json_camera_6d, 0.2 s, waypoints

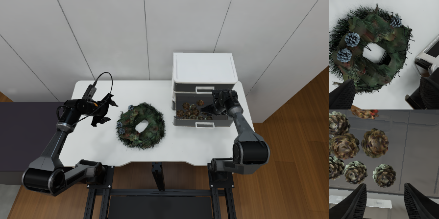R 252 20 964, -5 32 95, 99 -7 8, 41. L -256 12 881, 33 15 93, 49 -87 -4, 69. Camera 1040, 1 -49 -87
{"right": {"position": [0.252, 0.020, 0.964], "rotation": [-0.088, -0.945, 0.315, 0.995, -0.067, 0.076], "gripper": 0.041}, "left": {"position": [-0.256, 0.012, 0.881], "rotation": [-0.804, -0.474, 0.359, 0.495, -0.868, -0.038], "gripper": 0.069}}

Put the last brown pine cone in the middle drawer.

{"right": {"position": [0.253, 0.013, 0.928], "rotation": [-0.085, -0.971, 0.223, 0.995, -0.069, 0.078], "gripper": 0.041}, "left": {"position": [-0.258, 0.012, 0.881], "rotation": [-0.804, -0.483, 0.347, 0.500, -0.865, -0.046], "gripper": 0.070}}
